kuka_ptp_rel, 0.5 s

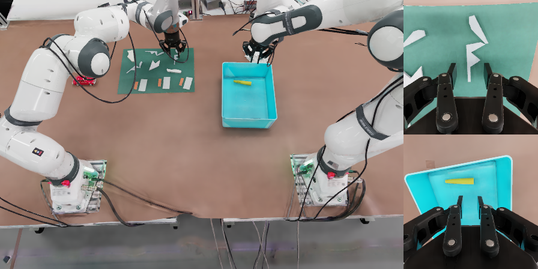R joints 9 5 20 -129 -3 134 46, 464 -272 182, -1 0 -100, -24 -97 0, 25. L joints -25 61 -11 -60 11 119 -34, 652 114 37, -2 1 -100, -4 -100 -1, 41. Camera -305 -22 1028, 43 0 -90, -3 -100 -2

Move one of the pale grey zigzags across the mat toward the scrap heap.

L: PTP_REL {A1 0.05, A2 0.71, A3 0.07, A4 -0.27, A5 0.08, A6 1.24, A7 -0.15}
L: GRIP(40.7)
